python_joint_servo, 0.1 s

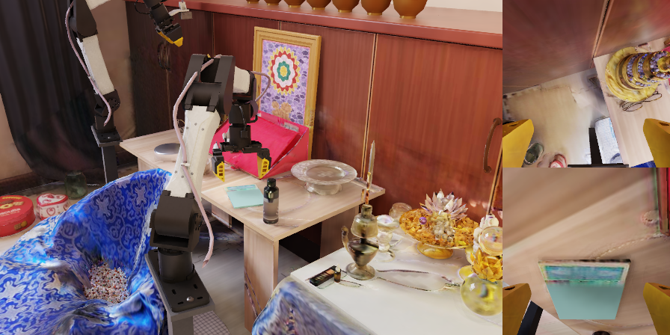R joints 52 136 116 -79 4 -28, 269 -137 38, -4 -16 -99, 99 -17 -1, 94. L joints 12 78 97 -84 7 11, 279 502 300, 45 -3 -89, -1 -100 3, 94. Camera -177 -1232 560, 37 85 -39, 92 -40 0
right.servo_j([0.910, 2.370, 2.025, -1.382, 0.075, -0.484])
right.gripper.move(0.094)
left.servo_j([0.207, 1.362, 1.701, -1.462, 0.127, 0.184])
left.gripper.move(0.094)

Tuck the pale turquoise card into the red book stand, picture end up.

right.servo_j([0.915, 2.386, 2.054, -1.386, 0.075, -0.500])
